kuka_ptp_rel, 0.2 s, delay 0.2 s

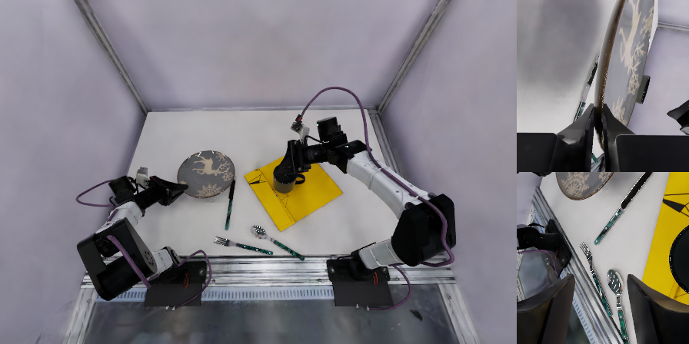R joints 21 86 67 -27 -48 18, 280 -53 200, 16 87 -48, 48 -49 -73, 50. L joints 32 74 29 -7 56 -37, 279 299 97, 73 -53 -44, 30 -33 90, 7. Camera -110 14 855, 51 1 -86, -1 -100 -2

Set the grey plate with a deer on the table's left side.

R: PTP_REL {A1 4.51, A2 -5.65, A3 -5.29, A4 1.42, A5 5.30, A6 -1.38}
R: GRIP(50.0)
L: PTP_REL {A1 3.01, A2 -0.43, A3 -2.22, A4 1.28, A5 0.75, A6 1.01}
L: GRIP(0.0)
